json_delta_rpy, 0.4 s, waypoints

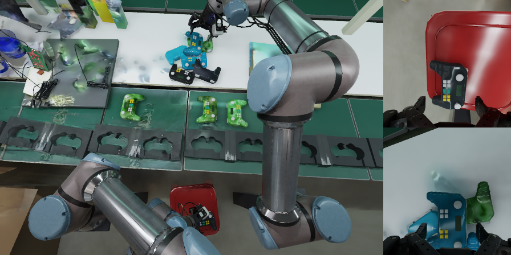R 796 -39 115, 6 35 -93, -11 -93 -35, 88. L -92 -50 -230, -10 -36 -93, 98 14 -16, 88. Camera 85 0 757, 33 0 -94, 0 -100 0

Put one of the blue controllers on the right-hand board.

{"right": {"position": {"x": 2.3, "y": 18.4, "z": -50.6}, "rotation": {"roll": -0.6, "pitch": 0.4, "yaw": 0.6}}, "left": {"position": {"x": 0.1, "y": -0.1, "z": 0.0}}}
